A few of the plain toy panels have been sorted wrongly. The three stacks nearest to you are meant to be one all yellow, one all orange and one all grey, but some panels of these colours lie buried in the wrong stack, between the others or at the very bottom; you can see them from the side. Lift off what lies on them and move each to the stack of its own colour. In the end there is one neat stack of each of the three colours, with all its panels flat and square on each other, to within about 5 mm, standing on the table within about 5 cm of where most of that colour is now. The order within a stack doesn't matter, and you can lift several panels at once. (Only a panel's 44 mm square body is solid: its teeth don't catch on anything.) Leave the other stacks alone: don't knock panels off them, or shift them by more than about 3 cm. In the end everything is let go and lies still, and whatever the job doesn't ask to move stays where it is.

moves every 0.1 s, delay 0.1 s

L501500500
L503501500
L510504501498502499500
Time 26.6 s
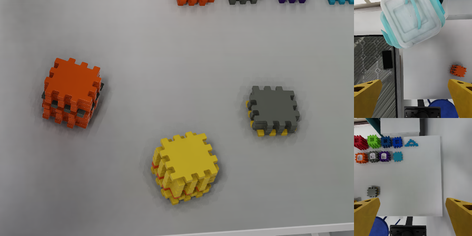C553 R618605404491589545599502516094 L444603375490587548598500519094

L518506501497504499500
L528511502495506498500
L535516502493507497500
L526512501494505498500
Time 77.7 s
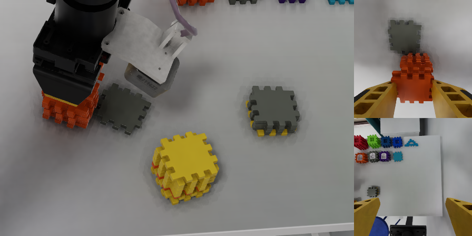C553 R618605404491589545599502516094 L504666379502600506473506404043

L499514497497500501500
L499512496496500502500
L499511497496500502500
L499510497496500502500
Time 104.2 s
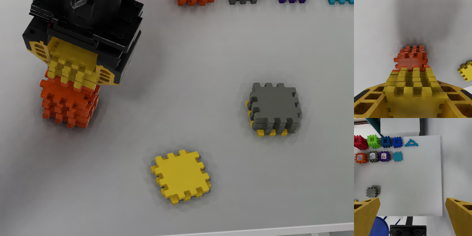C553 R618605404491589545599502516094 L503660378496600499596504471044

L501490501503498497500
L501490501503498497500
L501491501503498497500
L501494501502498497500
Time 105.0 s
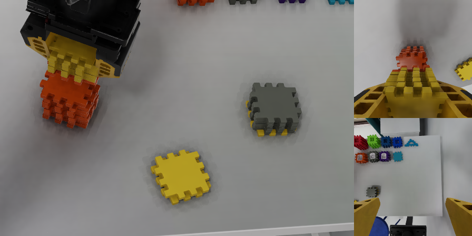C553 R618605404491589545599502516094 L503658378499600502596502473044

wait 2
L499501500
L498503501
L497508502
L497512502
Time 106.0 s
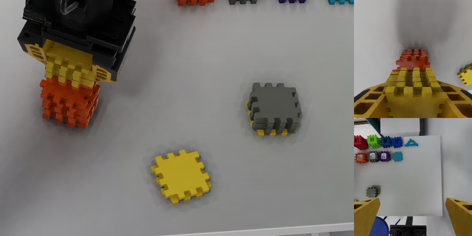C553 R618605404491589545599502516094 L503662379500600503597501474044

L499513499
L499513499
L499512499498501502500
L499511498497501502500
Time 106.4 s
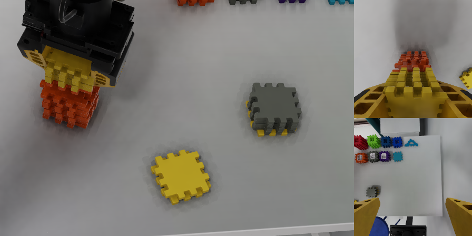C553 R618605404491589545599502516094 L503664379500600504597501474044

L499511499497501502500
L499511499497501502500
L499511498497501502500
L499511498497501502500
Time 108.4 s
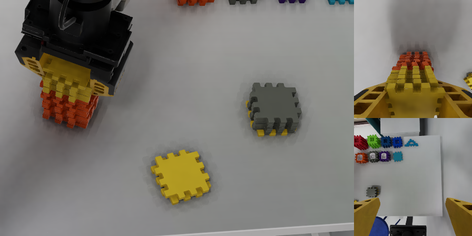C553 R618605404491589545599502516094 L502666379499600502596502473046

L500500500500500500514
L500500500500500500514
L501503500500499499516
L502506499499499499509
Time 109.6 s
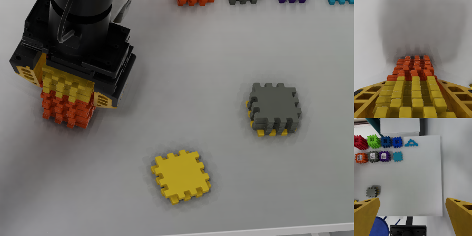C553 R618605404491589545599502516094 L503671379499600501596501473051

L502500499500499498494
L502500499
L501500499
L501499499
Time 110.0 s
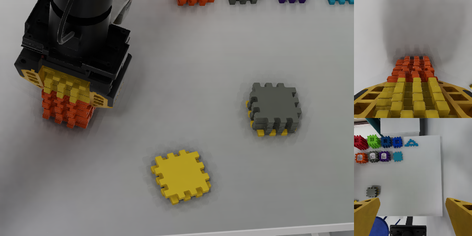C553 R618605404491589545599502516094 L503671378500600501596501473048

L501499499500500499494
L501499499500500500494
hold
hold
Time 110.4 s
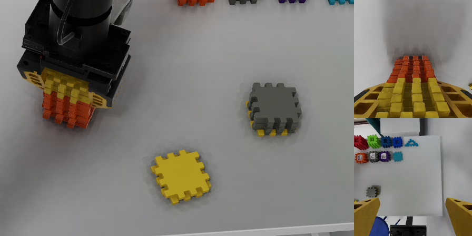C553 R618605404491589545599502516094 L503672378500600501596500473044

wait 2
L500499501500500500495
L500499501500500500495
L500499501500500500495
L500499501500500500505
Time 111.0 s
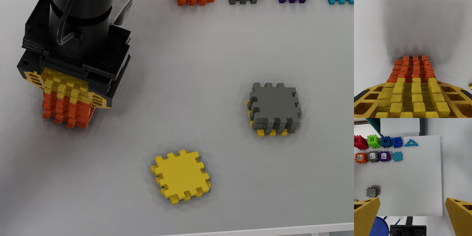C553 R618605404491589545599502516094 L503672378500600501596500473044

L500499501500500500514
hold
L500499500500500500496
L500499501500500500490
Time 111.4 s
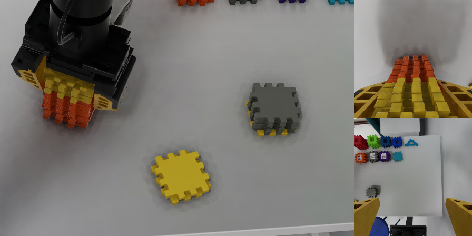C553 R618605404491589545599502516094 L503672378500600501596500473049

L500499501501500500495
hold
hold
hold
L500499501500500500514
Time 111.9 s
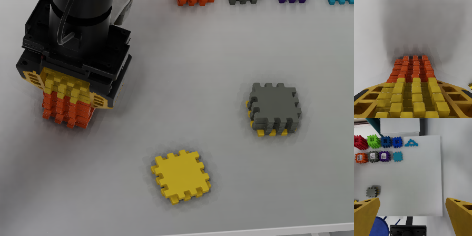C553 R618605404491589545599502516094 L503672378500600501596500473046

L500499501500500500514
L500499500500500500508
hold
hold
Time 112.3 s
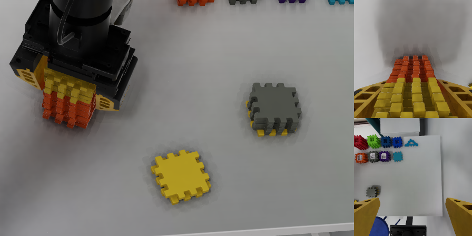C553 R618605404491589545599502516094 L503672378500600501596500473059

hold
L501497500501500501513
L502495500502500502513
L501491501502499501506
L502487501
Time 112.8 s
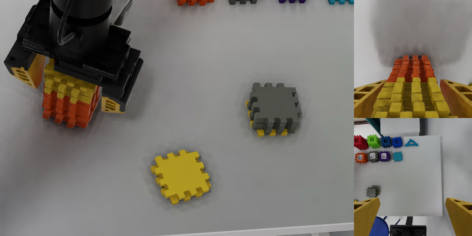C553 R618605404491589545599502516094 L503672377500600500596500473072

L502484503
L503481505504500500500
L503484505504501500500
L503487505504501500500
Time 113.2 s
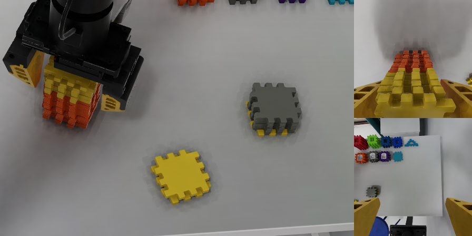C553 R618605404491589545599502516094 L503668377499600499597500474072

L502490505504501500500
L502491505503501500500
L502492505503501500500
L502492505504501500500
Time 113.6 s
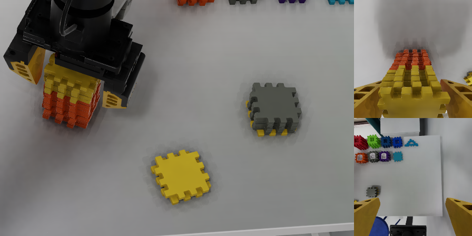C553 R618605404491589545599502516094 L503668377499600499597500474072

L502493504503500500500
L501493504503500500500
L501494504503500500500
L501496503
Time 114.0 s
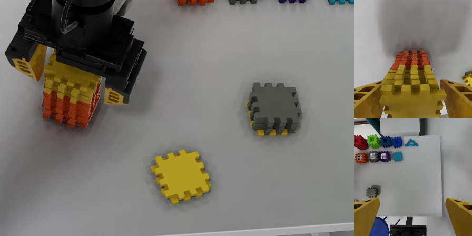C553 R618605404491589545599502516094 L503667378500600501596500474072

L500498502
hold
hold
hold
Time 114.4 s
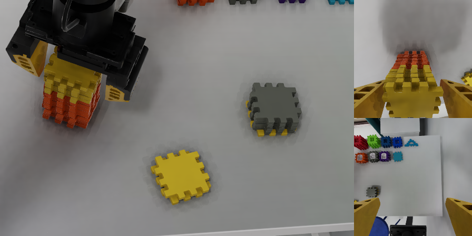C553 R618605404491589545599502516094 L503666378499600502596501473072

L499499500
L499499501500500501500
L499499501501500501467
L499499501501500501466
L499500499500500501483
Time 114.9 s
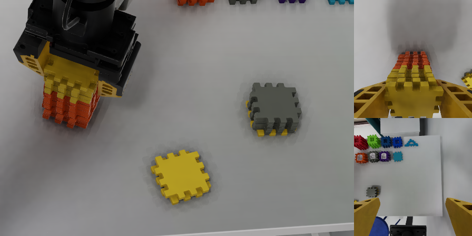C553 R618605404491589545599502516094 L503666379499600503596502474044

L500501498499500500495
L500500499500500500495
L500500499500500500495
L501498502501500500505
L502496504502500499500
L506491502502498499500
L508486500502497499500
L517488494501491498500
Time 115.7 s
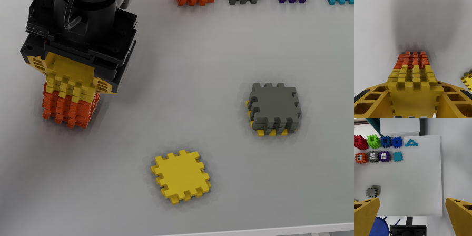C553 R618605404491589545599502516094 L504664378498600503597502474044

L523492489500485498500
L530497483499479498500
L532498480498475498500
L534499480498473498500
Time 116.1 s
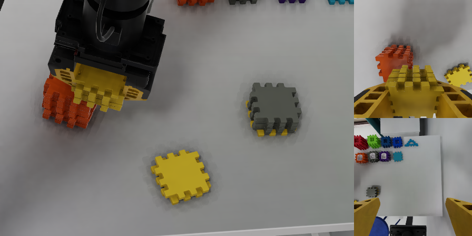C553 R618605404491589545599502516094 L514662372499600503600502490044

L534499480498471498500
L534501480498470498500
L533504480497471499500
L523506487496477500500
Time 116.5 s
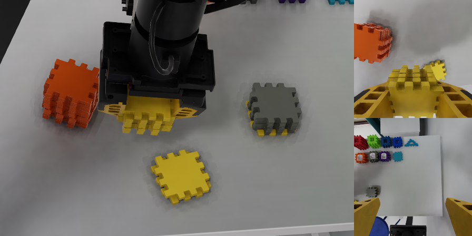C553 R618605404491589545599502516094 L525660365501600504599499515044

L520508489496479500500
L517509490496481501500
L519509488496484500500
L514509492496487501500
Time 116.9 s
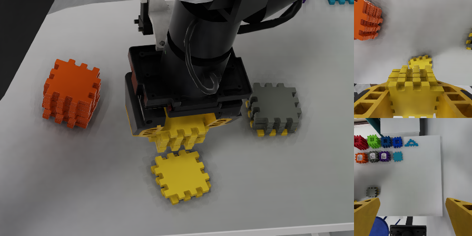C553 R618605404491589545599502516094 L530660362501600504596498529044

L511511493496489501500
L510512494496491501500
L509513494496493501500
L506514496496495501500
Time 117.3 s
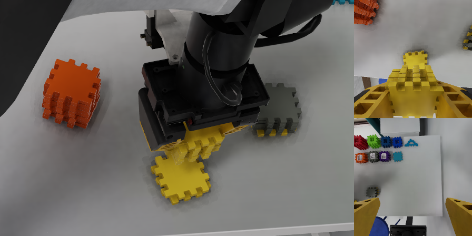C553 R618605404491589545599502516094 L533660360500600503593498537044

L504516498497497501500
L504518498497498501500
L503518498497499501500
L500520496496499502500
